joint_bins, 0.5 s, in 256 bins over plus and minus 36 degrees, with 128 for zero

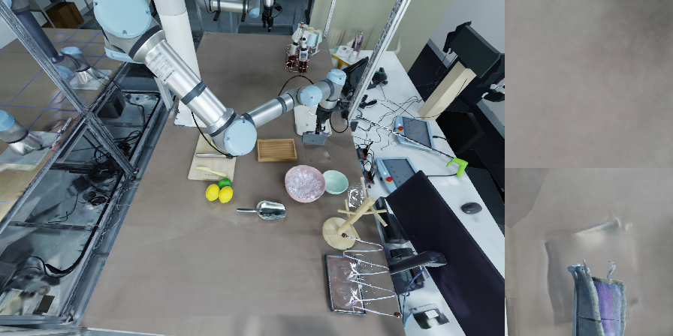R joints 61 -43 70 -92 128 40, 720 -312 187, 0 -1 -100, -4 -100 1, 9. L joints -90 -82 -94 -95 -138 -29, 430 841 186, -2 -4 -100, 48 -88 2, 88. Camera 427 -1132 991, -3 58 -82, 100 6 1

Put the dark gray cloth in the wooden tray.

122 95 171 122 125 126 1 128 128 128 128 128 128 255
